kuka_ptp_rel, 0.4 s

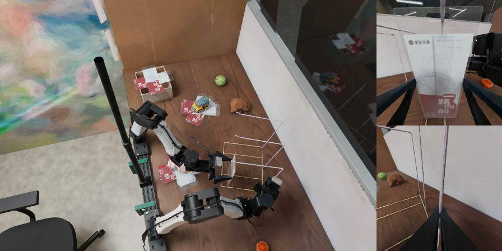R joints -4 126 72 42 -42 -7, 568 -175 149, 78 61 -16, 62 -79 -1, 3. L joints -54 111 51 58 -33 -1, 378 -98 200, 94 -34 -2, -34 -94 -2, 82. Camera 101 -458 1240, 13 51 -85, 97 -24 0

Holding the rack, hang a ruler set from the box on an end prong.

R: GRIP(0.0)
L: PTP_REL {A1 0.99, A2 1.82, A3 2.49, A4 -0.87, A5 0.98, A6 -0.21}
L: GRIP(71.6)
